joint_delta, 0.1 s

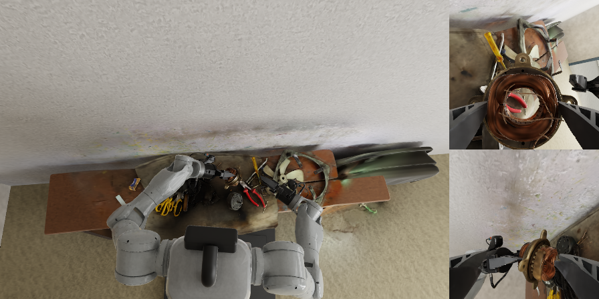R joints -108 -64 97 -75 62 47 56, 336 -197 261, 56 82 -12, 6 -18 -98, 79. L joints 70 -60 -42 -81 -77 48 -8, 362 -32 215, 8 -79 -60, -30 -59 75, 73. Camera 62 -26 1494, 32 1 -95, 8 -100 1

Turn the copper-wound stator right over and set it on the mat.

R512499469519518492501500 L506530509523423462433458
